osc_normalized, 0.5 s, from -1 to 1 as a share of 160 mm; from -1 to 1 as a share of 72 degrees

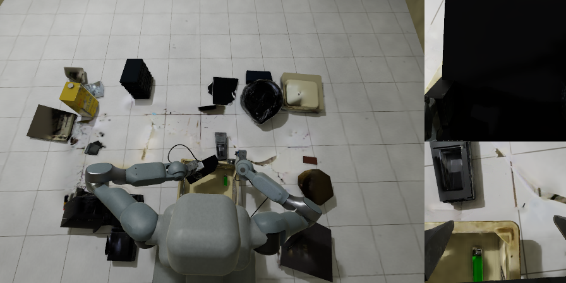R 394 -188 197, 38 0 -93, -1 -100 0, 101. L 317 56 199, 21 -38 -90, -87 -49 0, 75. Camera 77 -9 1464, 33 0 -94, 4 -100 2

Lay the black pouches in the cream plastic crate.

[0.494, 0.266, -0.202, -0.002, -0.034, 0.040, -1.00, -0.676, -0.121, -0.186, -0.006, -0.004, -0.352, 0.31]
